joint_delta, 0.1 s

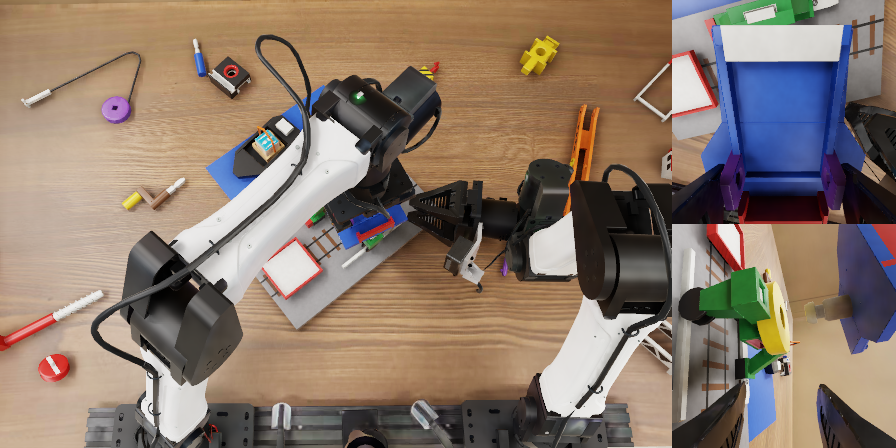R joints -2 119 31 59 -81 -106, 310 -94 87, 17 98 -7, 23 3 97, 41. L joints -42 115 107 -81 2 -67, 285 -13 170, -1 -5 -100, 43 -90 4, 59. Camera 29 21 890, 31 1 -95, -1 -100 -1

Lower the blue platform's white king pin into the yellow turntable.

R500500500500500500501 L501519498497481501459
